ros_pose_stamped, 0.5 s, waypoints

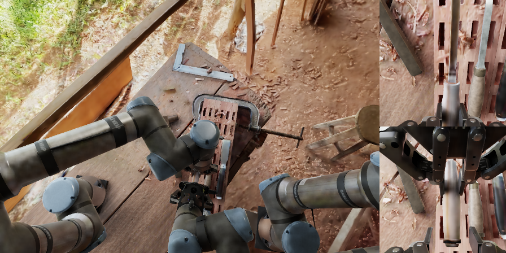R 88 -37 173, 42 -1 -91, -1 -100 1, 47. L 156 -39 163, -24 0 -97, -1 -100 0, 22. Camera 80 -26 1013, 28 5 -96, 18 -98 0
right_pose: {position: {x: 0.0882, y: -0.0365, z: 0.1732}, orientation: {x: 0.977, y: -0.003, z: 0.213, w: 0.004}}
right_gripper: {position: 0.0473}
left_pose: {position: {x: 0.1555, y: -0.0389, z: 0.1631}, orientation: {x: 0.993, y: -0.006, z: -0.122, w: 0.000}}
left_gripper: {position: 0.0223}

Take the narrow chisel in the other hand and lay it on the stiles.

right_pose: {position: {x: 0.0920, y: -0.0372, z: 0.1653}, orientation: {x: 0.977, y: -0.003, z: 0.215, w: 0.004}}
right_gripper: {position: 0.0476}
left_pose: {position: {x: 0.1554, y: -0.0388, z: 0.1630}, orientation: {x: 0.993, y: -0.007, z: -0.122, w: 0.000}}
left_gripper: {position: 0.0005}
